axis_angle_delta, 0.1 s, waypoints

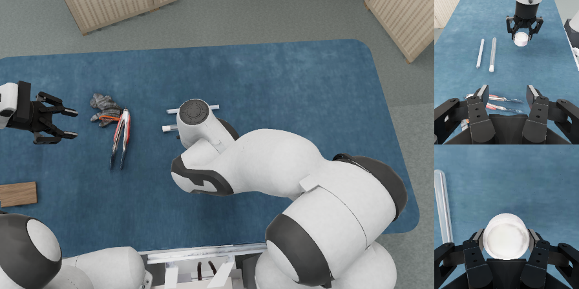R 367 16 102, 3 1 -100, -99 -11 -3, 56. L 389 347 287, 9 -70 -71, -99 -11 -1, 52. Camera 15 -27 1162, 34 -1 -94, -1 -100 1

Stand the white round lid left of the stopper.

right position: 3.5 5.8 -0.1; rotation: -0.22 0.97 -0.09 2.1; gripper: 1.6
left position: 0.0 0.1 0.0; rotation: -0.76 0.27 0.59 0.5
